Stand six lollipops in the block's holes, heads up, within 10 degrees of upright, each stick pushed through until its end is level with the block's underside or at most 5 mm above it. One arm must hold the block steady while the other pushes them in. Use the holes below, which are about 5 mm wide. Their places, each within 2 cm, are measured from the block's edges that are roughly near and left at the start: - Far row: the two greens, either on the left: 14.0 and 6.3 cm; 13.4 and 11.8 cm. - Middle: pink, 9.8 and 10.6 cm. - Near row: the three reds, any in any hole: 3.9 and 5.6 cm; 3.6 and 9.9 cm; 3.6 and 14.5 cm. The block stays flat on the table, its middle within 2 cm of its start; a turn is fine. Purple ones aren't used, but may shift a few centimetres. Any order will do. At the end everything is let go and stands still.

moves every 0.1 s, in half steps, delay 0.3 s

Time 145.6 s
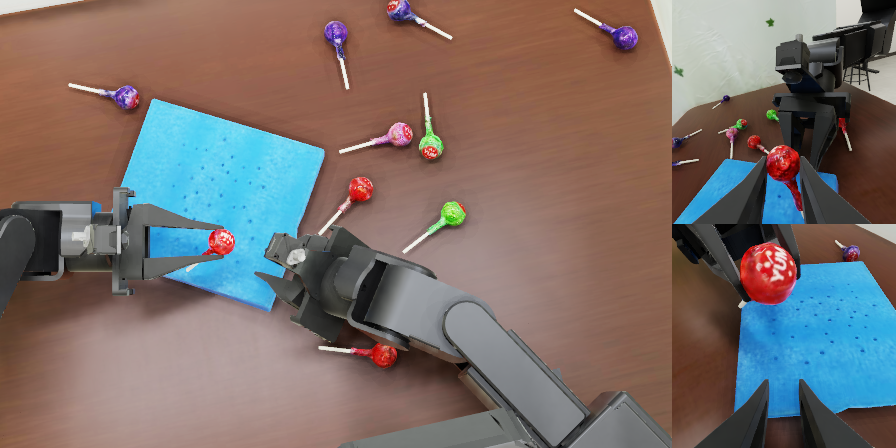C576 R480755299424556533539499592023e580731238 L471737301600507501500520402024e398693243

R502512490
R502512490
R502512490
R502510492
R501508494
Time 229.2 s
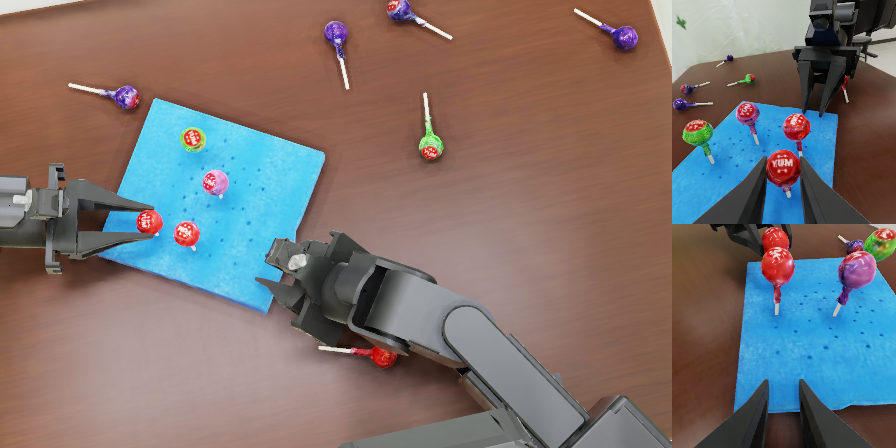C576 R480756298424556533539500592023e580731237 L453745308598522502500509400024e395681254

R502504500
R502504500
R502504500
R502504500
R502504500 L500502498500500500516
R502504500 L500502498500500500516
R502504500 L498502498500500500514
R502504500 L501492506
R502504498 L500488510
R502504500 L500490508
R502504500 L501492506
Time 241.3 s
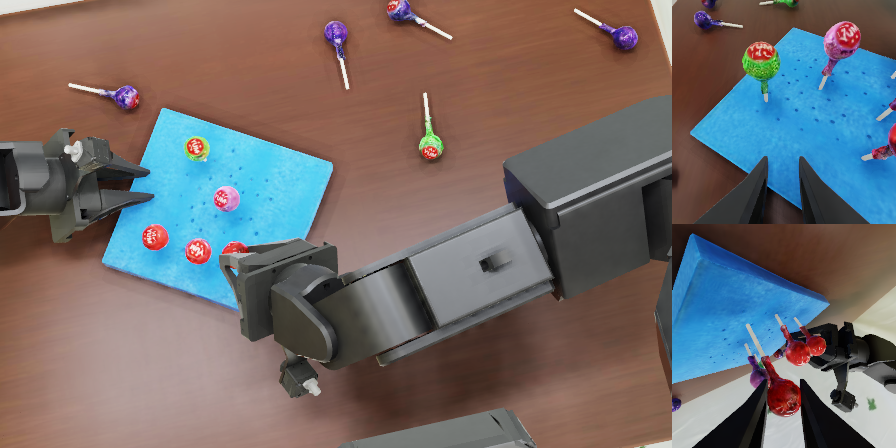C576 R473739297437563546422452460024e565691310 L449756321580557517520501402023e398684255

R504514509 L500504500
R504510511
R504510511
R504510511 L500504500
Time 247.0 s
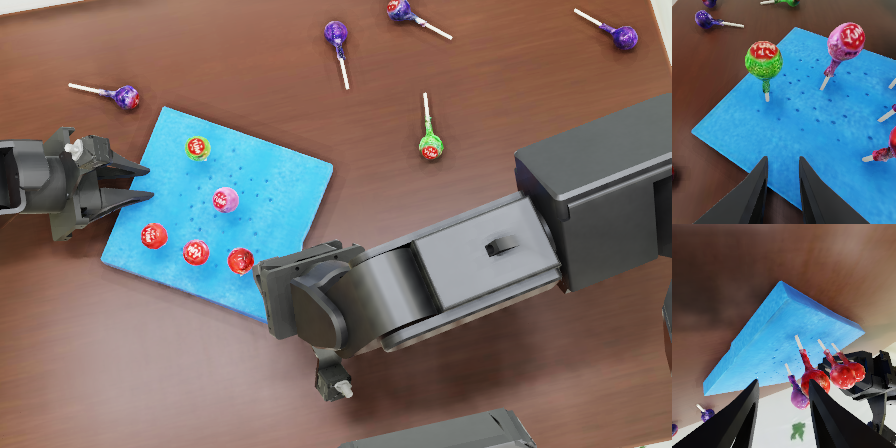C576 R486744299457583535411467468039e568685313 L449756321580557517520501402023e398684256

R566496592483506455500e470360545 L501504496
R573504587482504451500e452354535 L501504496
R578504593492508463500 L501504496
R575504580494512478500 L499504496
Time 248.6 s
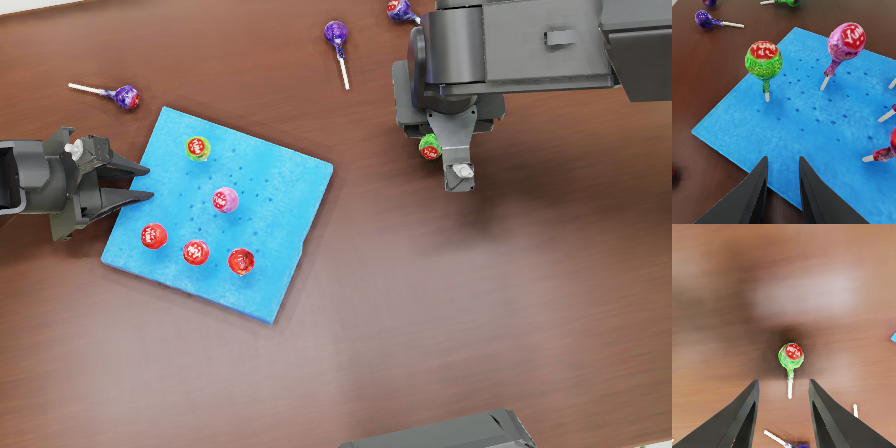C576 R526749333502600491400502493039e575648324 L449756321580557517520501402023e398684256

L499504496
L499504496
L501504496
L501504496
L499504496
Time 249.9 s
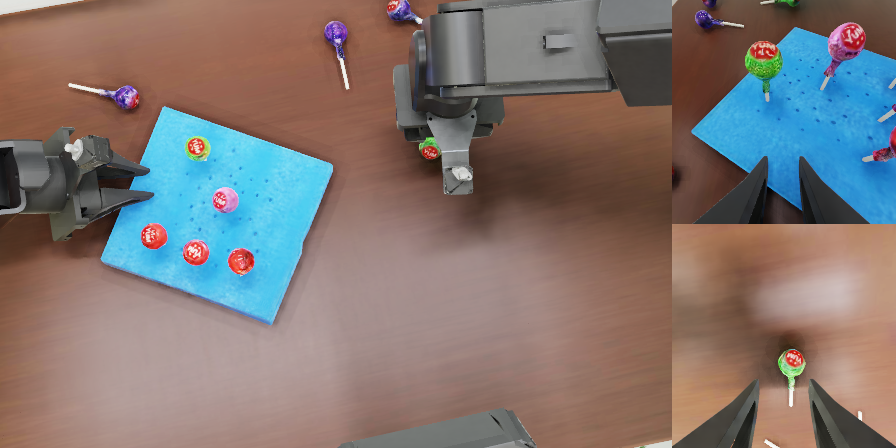C576 R526753332501600490400501494039e575652324 L449756321580557517520501402023e398684256

R500522502e503528495 L499504496
R497514495 L501504496
L501504496
R499498506 L501504496
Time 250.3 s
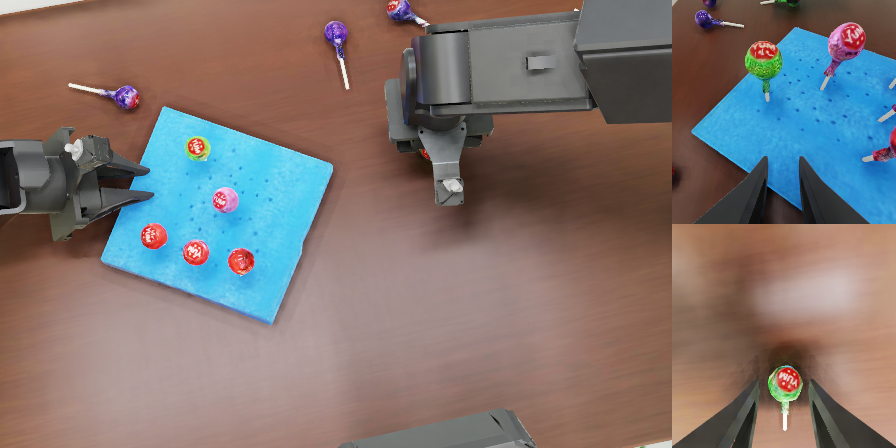C576 R524760331502600491400501493039e573657323 L449756321580557517520501402023e398684256

R499498504 L501504496
R499498504 L499504496
R499498504 L499504496
L501504496
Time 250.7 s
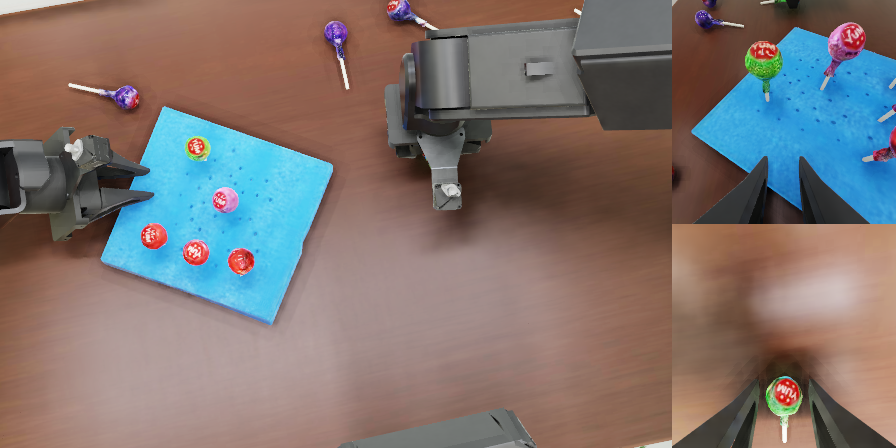C576 R525761331502600491400501494039e573659323 L449756321580557517520501402023e398684256

R500498502500498500461 L499504496
R500498500500498500461 L499504496
R500500498500500500477 L501504496
R500500498500500500477 L501504496
R499500496500500500477 L499504496
L501504496
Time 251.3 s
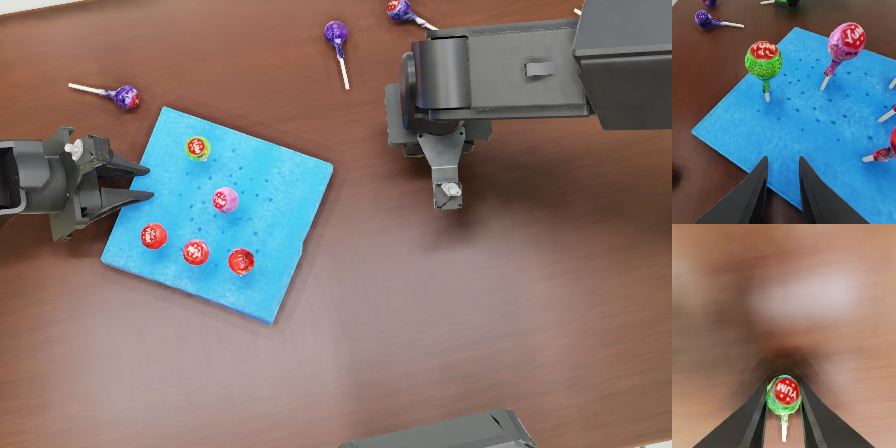C576 R525761332502600491400501493024e573659323 L449756321580557517520501402023e398684256

L501504496
L501504496
L499504496
L499504496
L501504496
L499504496
L499504496
L501504496
L499504496
L501504496
L499504496
L501504496
R498484500498500500490 L499504496
R496466499496500501490 L499504496
R478430497477506501490 L499504496
R462404496459514499490 L499504496
R448414513457520501490 L499504496
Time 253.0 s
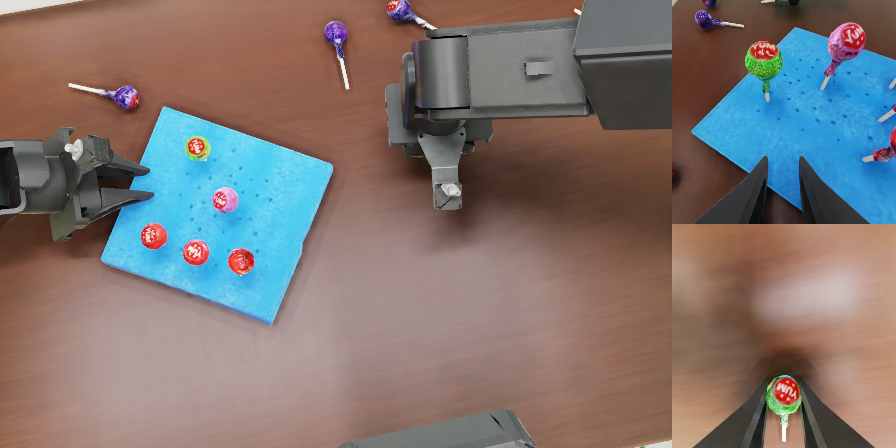C576 R524759331502599489400501494024e572656323 L449756321580557517520501402023e398684256

R439434516451528502490 L499504496
R443456516450536504490 L501504496
R443464518454540506490 L501504496
R442472514455546509490 L499504496
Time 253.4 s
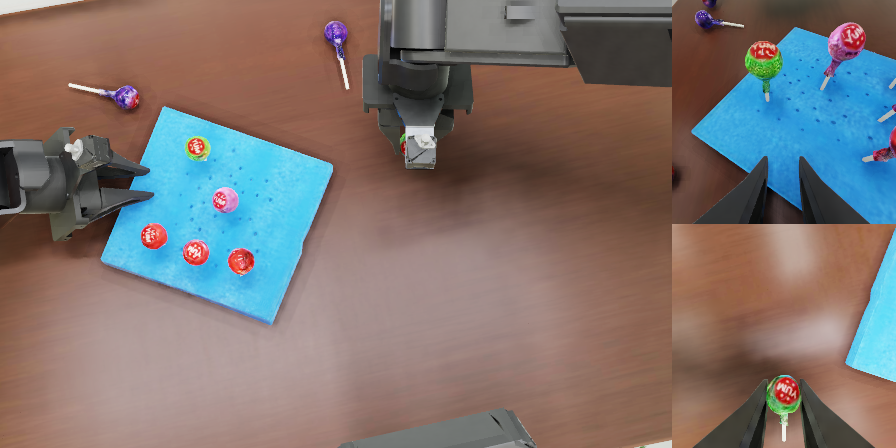C576 R514740325496587450400500507024e566649325 L449756321580557517520501402023e398684256

R433478506457550511490 L499504496
R430484501462552516490 L499504496
R428488501465554521490 L501504496
R436492501468556524490 L499504496
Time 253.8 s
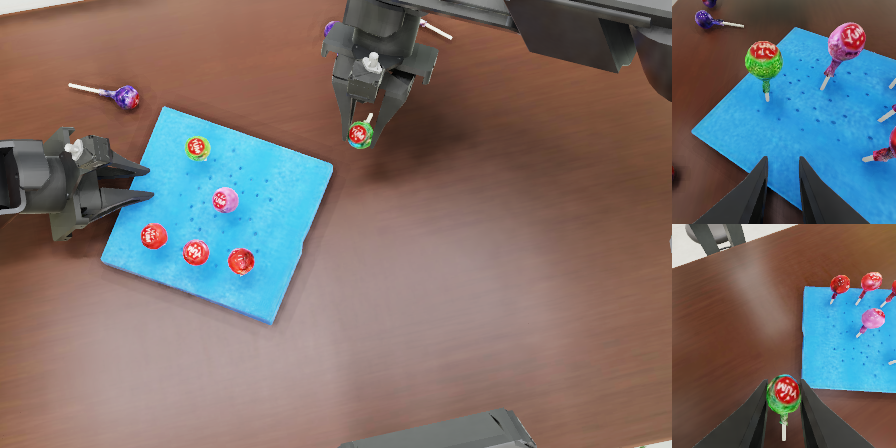C576 R501732324472562427407501537024e559653324 L449756321580557517520501402023e398684256

R444498502473558523490 L501504496
R459502508476562524490 L501504496
R468506505480564524490 L499504496
R475510493484562525490 L501504496
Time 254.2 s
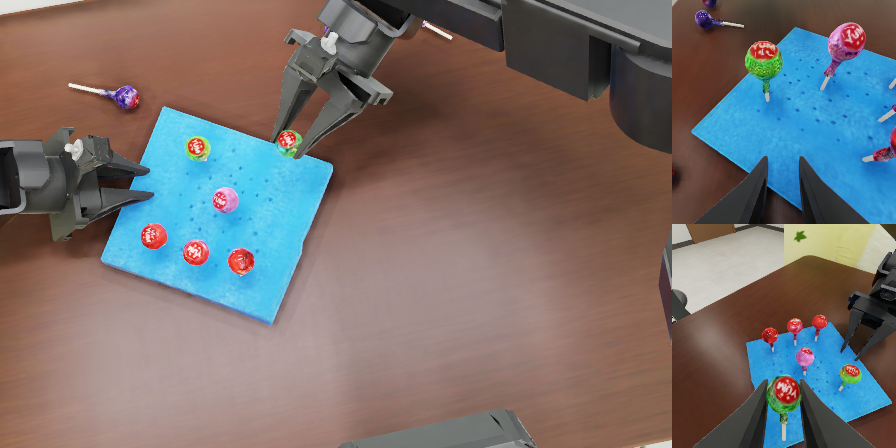C576 R483728321435537433428499569024e565667320 L449756321580557517520501402023e398684256

R478510481489558524490 L501504496
R485506476491550521490 L499504496
R491504476494544519490e550588419 L499504496
R496504483499534514490e531568433 L499504496
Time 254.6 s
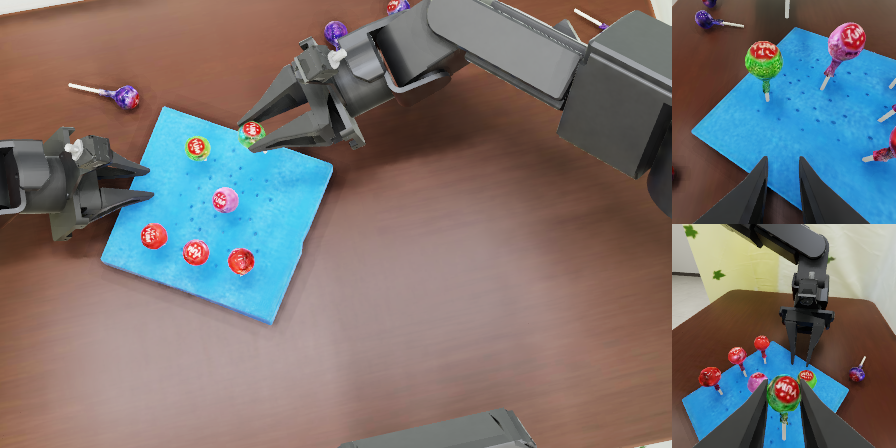C576 R475730324406519472472499596024e581688310 L449756321580557517520501402023e398684256

R501510486500524510490 L499504496
R504518493502510502490 L501504496
R506520501 L499504496
R504522501 L499504496
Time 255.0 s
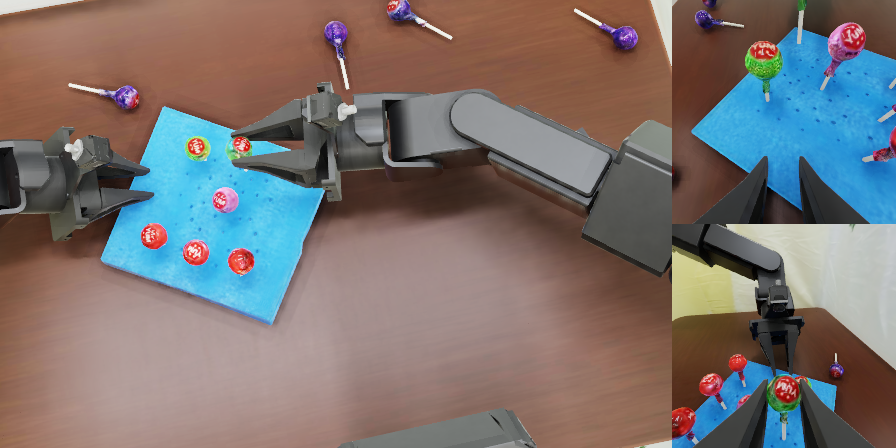C576 R473733321400508498498500600024e589701298 L449756321580557517520501402023e398684256

R503524503 L501504496
R505526503 L499504496
R503524503 L501504496
R504520501 L499504496
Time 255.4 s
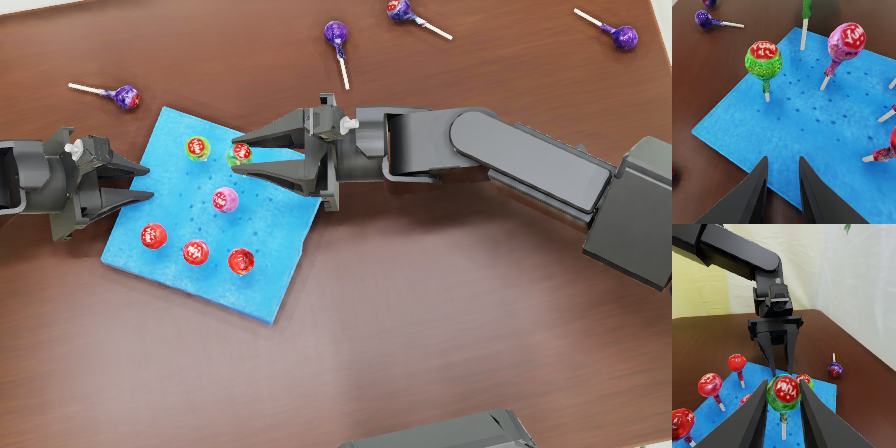C576 R474733321400507500499499600024e589703296 L449756321580557517520501402023e398684256

R502518500 L499504496
R500516498 L499504496
R500516498 L501504496
R500516498 L499504496
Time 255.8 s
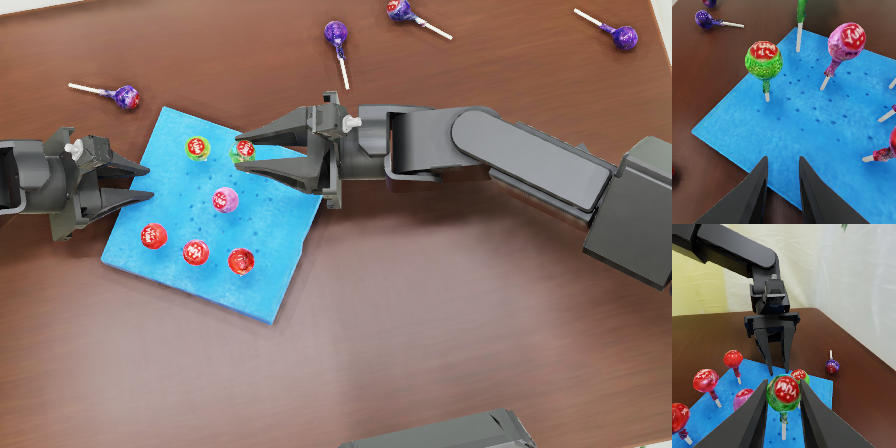C576 R474734322400507500500499600024e589703296 L449756321580557517520501402023e398684256

R500512498 L501504496
R501510496 L499504496
R501506496 L499504496
R499504496 L501504496
L501504496
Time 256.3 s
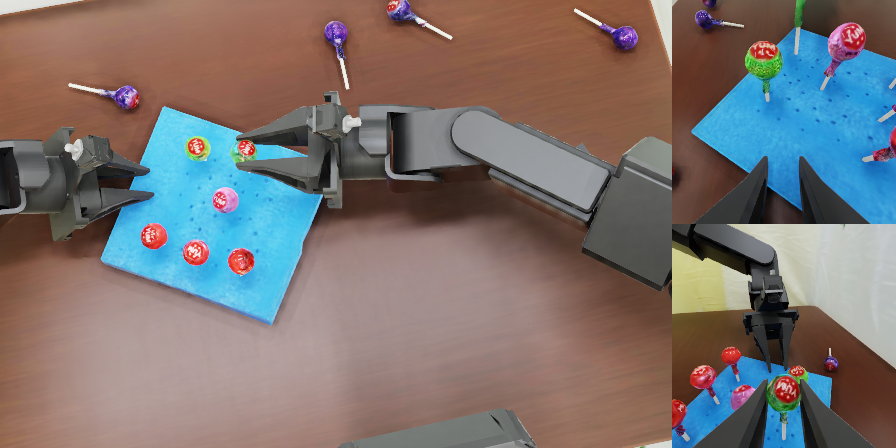C576 R474736323400508501500499600024e589703296 L449756321580557517520501402023e398684256

L501504496
L499504496
L501504496
R500508500 L499504496
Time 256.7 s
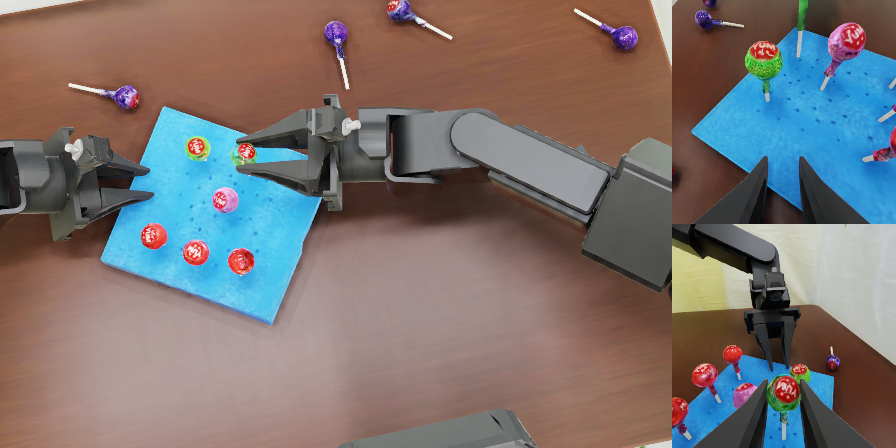C576 R474736322400508500500499600024e589703296 L449756321580557517520501402023e398684256

R500514500 L501504496
R502518502 L501504496
R502518502 L501504496
R502518502 L499504496
R500516500 L499504496
R500510500 L501504496
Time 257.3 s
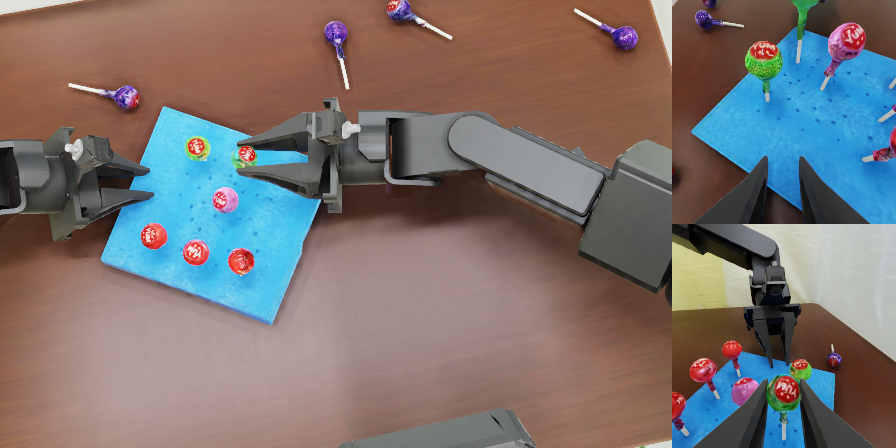C576 R474739322400508500500498600024e588704296 L449756321580557517520501402023e398684256

R500504500 L499504496
L501504496
L499504496
L501504496
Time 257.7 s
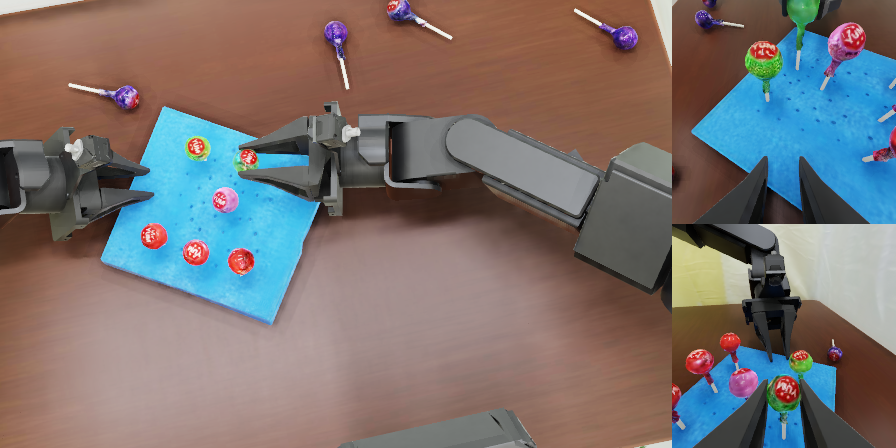C576 R474741322400509500500499600024e587704296 L449756321580557517520501402023e398684256

L499504496
L499504496
L499504496
L499504496
L501504496
L499504496
L501504496
L501504496
L499504496
R500502502 L499504496
R500504502 L501504496
R500508502 L501504496
R500512500 L501504496
R500516500 L501504496
R502518500 L499504496
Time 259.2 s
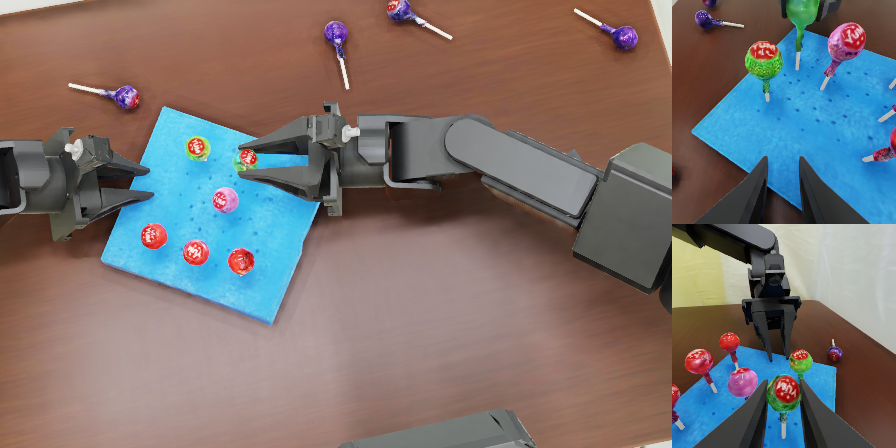C576 R474741322400508500500499600024e586704296 L449756321580557517520501402023e398684256

R502516500 L499504496
R500516500 L501504496
R500512500 L499504496
R500510500 L499504496
